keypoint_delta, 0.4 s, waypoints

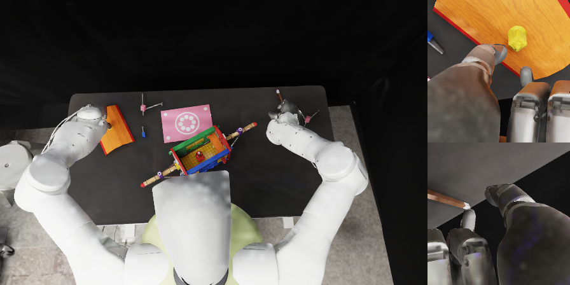R 282 1134 550, -22 90 38, -86 1 -51, 25, tips -41 -76 199, -37 -106 197, -20 -74 103, 1 -77 96, 20 -84 87. L -437 1133 491, -8 100 -4, -47 0 88, 28, tips -45 74 199, -43 110 199, -20 74 102, 0 76 96, 18 82 86. Camera 1217, 1 94 33, 100 -1 0

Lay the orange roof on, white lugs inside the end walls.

R564537487533503494515502513t500499500i500501500m500500500 L499501499498499504503499496i500500500m500500500
